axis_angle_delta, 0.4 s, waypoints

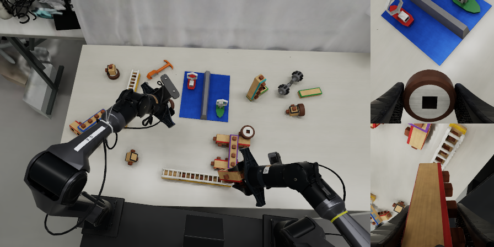R 136 -113 180, 9 52 -85, -87 -38 -32, 43. L 355 128 176, 45 -27 -85, -74 -64 -19, 51. Camera -38 35 950, 39 3 -92, 11 -99 2

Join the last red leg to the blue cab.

right position: 0.0 0.0 0.0; gripper: 0.0
left position: -0.2 8.4 -10.8; rotation: 0.59 0.77 -0.24 26.6; gripper: 1.0
